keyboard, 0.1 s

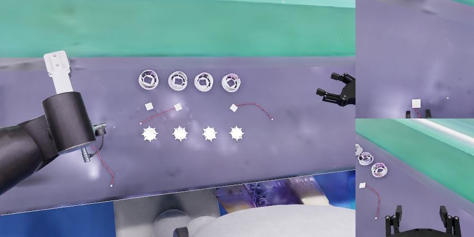R 549 570 269, -55 57 60, 74 0 68, 69. L -96 655 115, -4 99 11, 93 0 37, 28. Camera 707, 19 95 25, 98 -20 0

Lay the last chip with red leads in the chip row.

L> a1 f10 w1
